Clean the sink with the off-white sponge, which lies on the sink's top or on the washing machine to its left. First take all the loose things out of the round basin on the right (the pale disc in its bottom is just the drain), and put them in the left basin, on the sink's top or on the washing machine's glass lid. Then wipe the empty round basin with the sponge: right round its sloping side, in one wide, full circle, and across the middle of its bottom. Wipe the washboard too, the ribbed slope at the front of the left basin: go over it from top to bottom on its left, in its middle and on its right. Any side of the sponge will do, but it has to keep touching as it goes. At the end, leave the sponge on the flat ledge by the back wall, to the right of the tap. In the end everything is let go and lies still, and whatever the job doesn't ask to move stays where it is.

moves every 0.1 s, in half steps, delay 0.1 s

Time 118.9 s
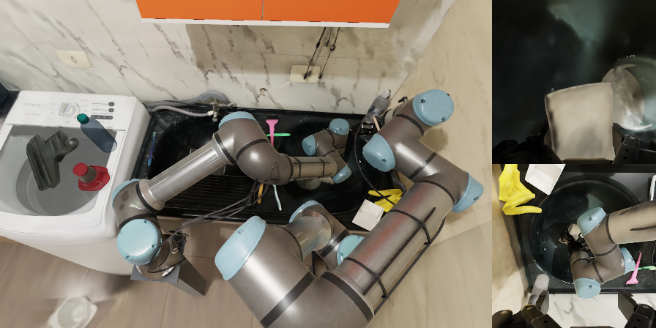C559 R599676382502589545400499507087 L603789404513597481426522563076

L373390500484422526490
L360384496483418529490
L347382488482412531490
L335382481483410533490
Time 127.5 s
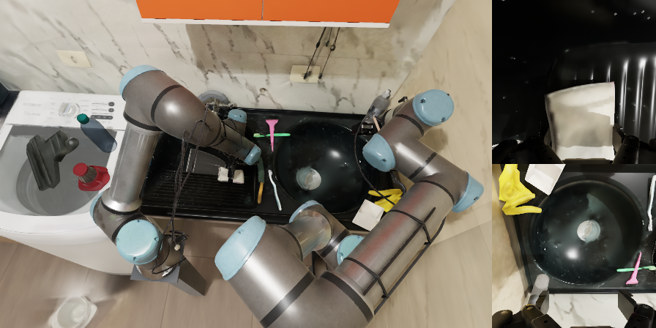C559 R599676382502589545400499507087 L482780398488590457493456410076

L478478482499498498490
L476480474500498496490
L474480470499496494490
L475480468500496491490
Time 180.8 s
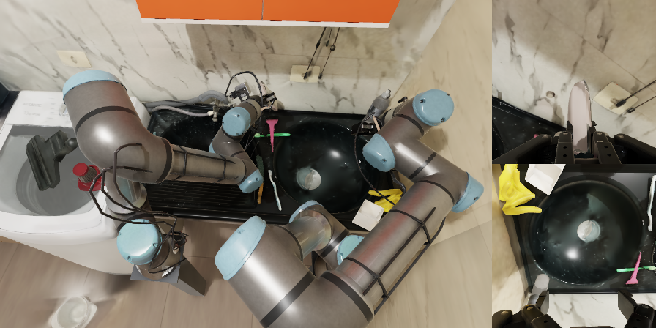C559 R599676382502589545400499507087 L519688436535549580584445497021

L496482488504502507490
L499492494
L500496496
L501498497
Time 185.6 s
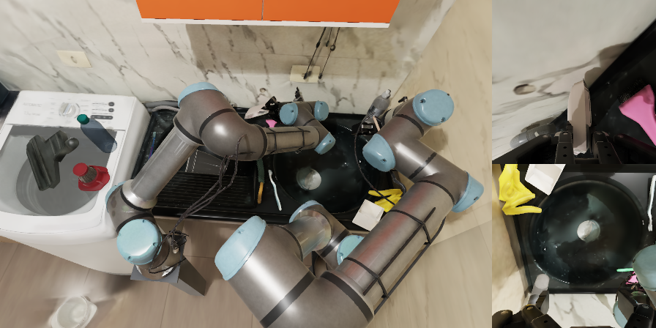C559 R599676382502589545400499507087 L521739465437557553543582462020

L490544498
L490542498
L492534497
L487524500
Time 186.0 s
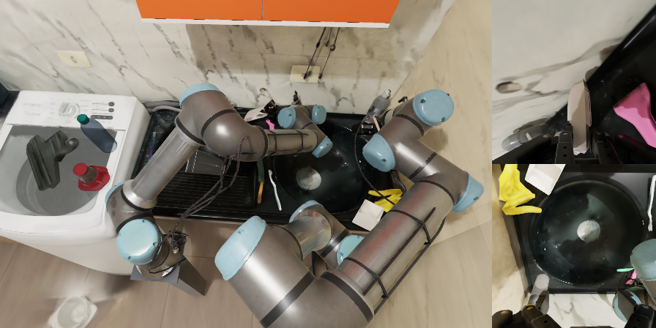C559 R599676382502589545400499507087 L520744465437557553543582462020

L482516500
L478510500
L476506501
L476502501
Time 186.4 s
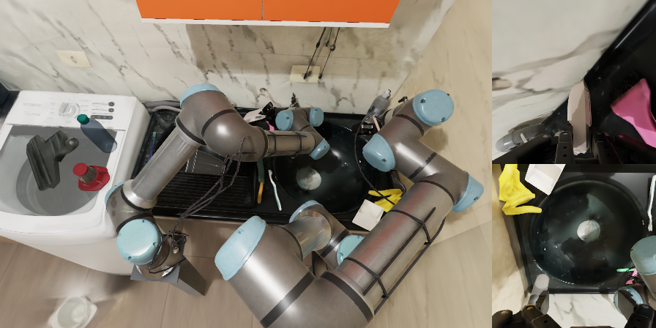C559 R599676382502589545400499507087 L518747465437557552543582462020

L479498502
L479498502
L480498501
L483498502
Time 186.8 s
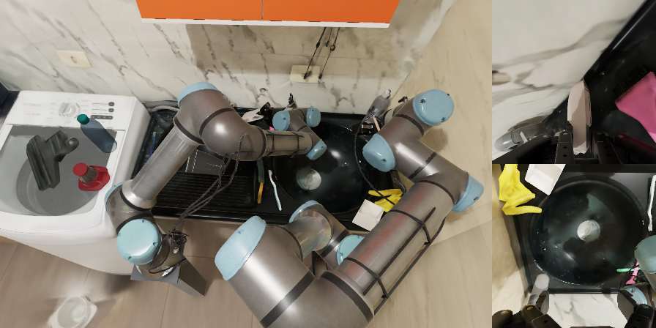C559 R599676382502589545400499507087 L515748465437557553543582462020

L485498501
L487498500
L487500500
L489500501
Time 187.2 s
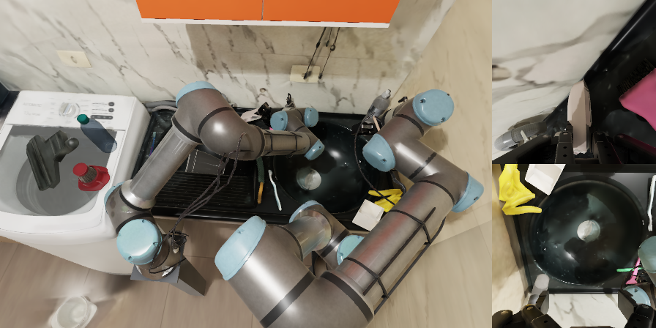C559 R599676382502589545400499507087 L513748465437557553543582462020

L489500501
L491498500
L491498500
L491498500
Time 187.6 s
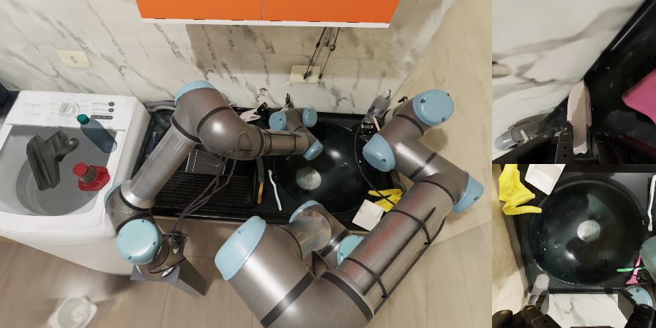C559 R599676382502589545400499507087 L512748465437557553543582462020

L491498500
L491500500
L491500500
L491500500
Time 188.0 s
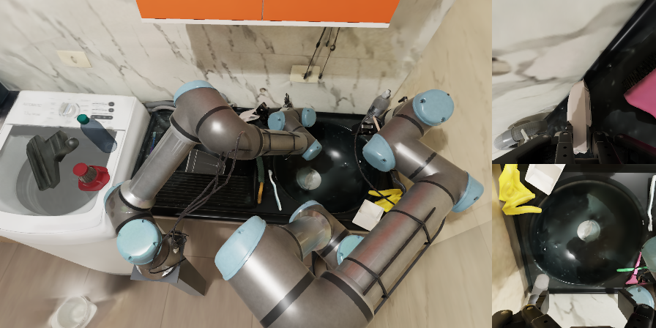C559 R599676382502589545400499507087 L511748465437557553543582462020

L491500500
L491498500
L494498501
L496498500
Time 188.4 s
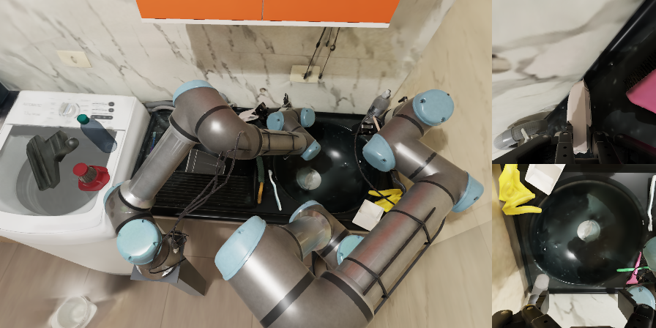C559 R599676382502589545400499507087 L510748465437557553543582462020

hold
hold
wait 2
L500498500502500499540
L500500500502500499540
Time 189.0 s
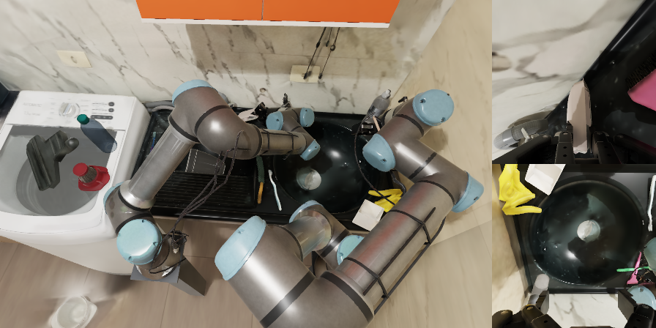C559 R599676382502589545400499507087 L509748465437557553543582462020

L500500500502500499540
L500500500500500500540
L503500501500500500540
L503498501500500500540
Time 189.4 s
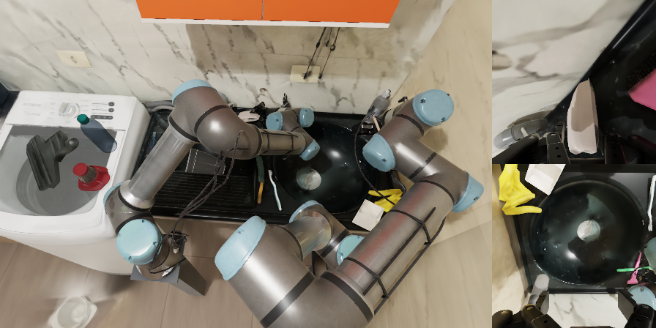C559 R599676382502589545400499507087 L509748465437557553543582462051

L503498501500500500529
L503500501500500500528
L500500500500500500522
L500500500500500500509
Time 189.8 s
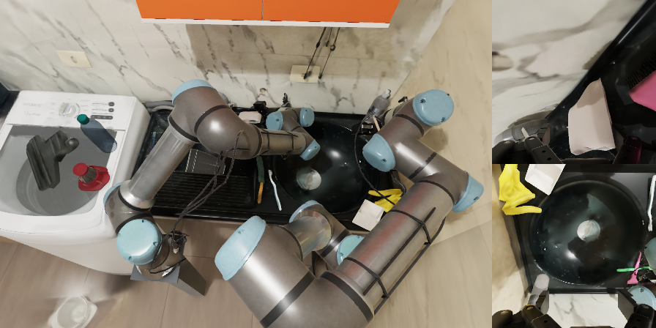C559 R599676382502589545400499507087 L509748465437557553543582462082

hold
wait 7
L507494492
L515488486
L522480480
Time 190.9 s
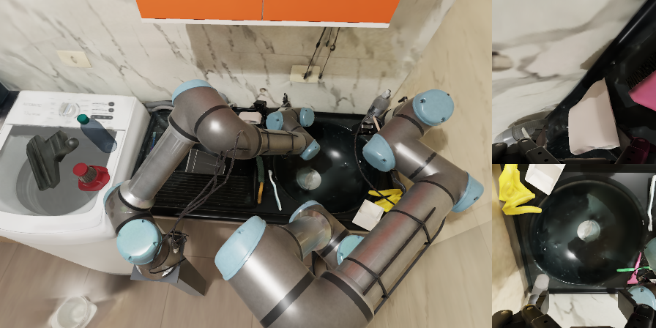C559 R599676382502589545400499507087 L509748465437557553543582462088

L525476479
L527470478
L527466478
L524464477
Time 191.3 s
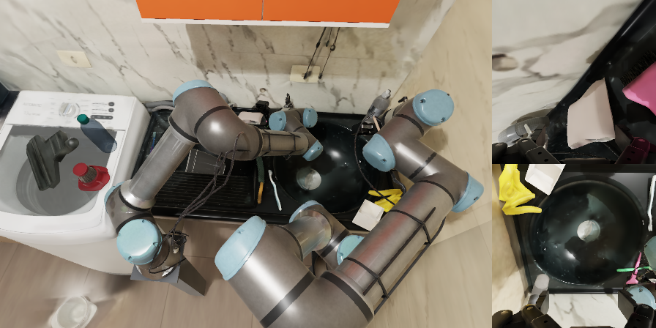C559 R599676382502589545400499507087 L512745463437557553543582462088

L523462475
L523460475
L523460475
L521464479
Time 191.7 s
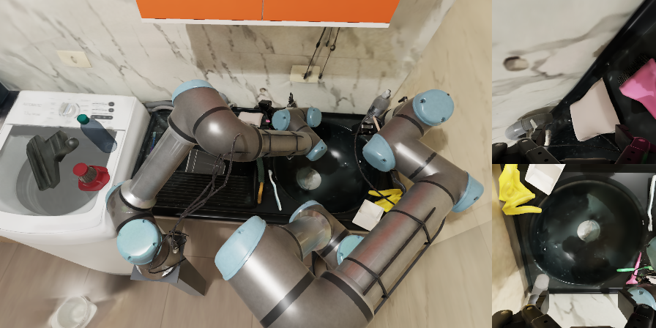C559 R599676382502589545400499507087 L514741460437557553543582462088

L518464478
L515462477
L512460474
L511458472
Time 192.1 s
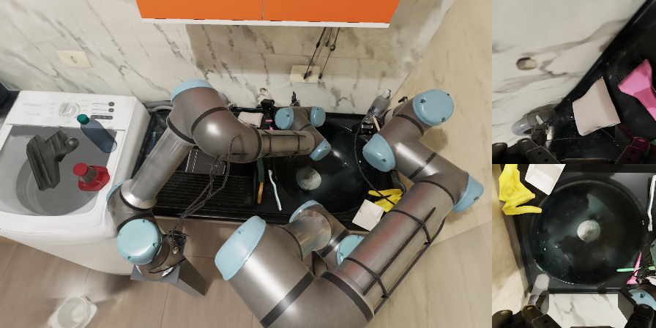C559 R599676382502589545400499507087 L516737457437557553543582462088

L509456473
L508458471
L508458471
L508458471
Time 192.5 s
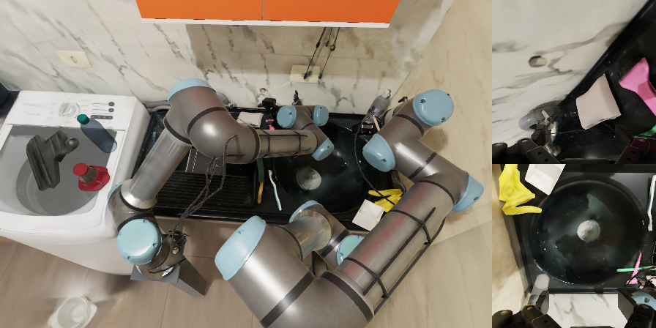C559 R599676382502589545400499507087 L517732454437557553543582462088

L506466477
L505474484
L504484489
L502490495
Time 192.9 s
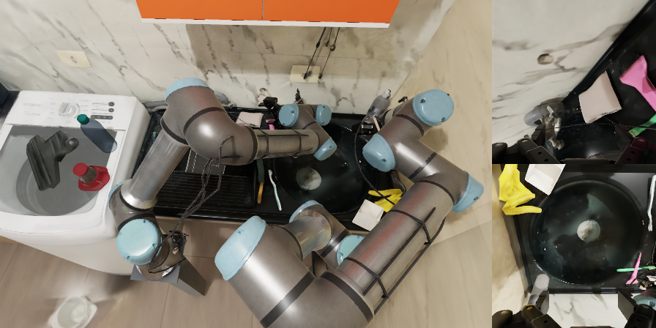C559 R599676382502589545400499507087 L518728451437557553543582462088

L501494497
L501496497
hold
hold
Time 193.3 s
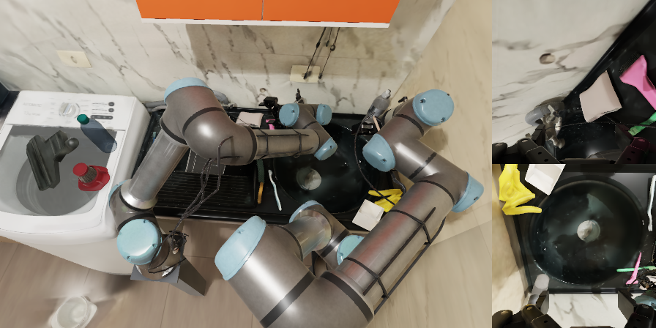C559 R599676382502589545400499507087 L518728451437557553543582462088

hold
hold
hold
hold
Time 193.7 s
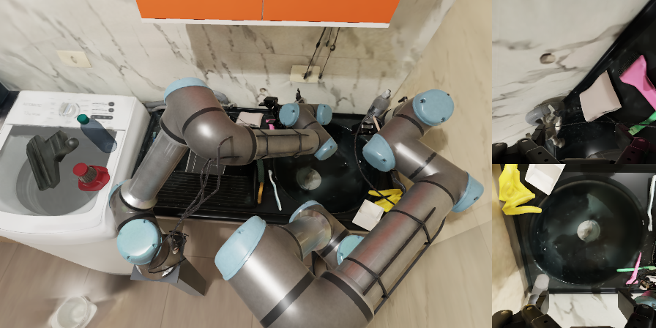C559 R599676382502589545400499507087 L518727450437557553543582462088

hold
hold
hold
hold
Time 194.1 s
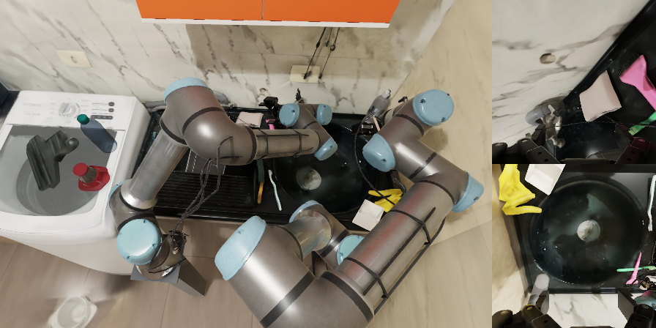C559 R599676382502589545400499507087 L518727450437557553543582462088

hold
hold
hold
hold
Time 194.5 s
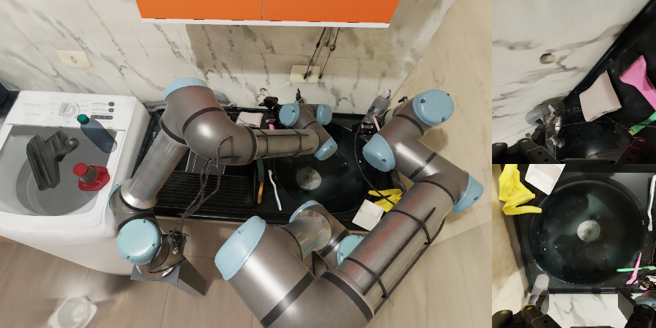C559 R599676382502589545400499507087 L518727450437557553543582462088

done
